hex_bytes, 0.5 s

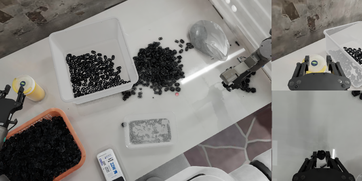R 374 953 309, -29 94 -20, -55 1 84, 21. L -419 805 243, 13 19 97, 99 0 -13, 40. Camera 1016, 0 96 28, 100 0 0

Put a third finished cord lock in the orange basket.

B6B9208E88248F17C8FFF80080080080080080073B
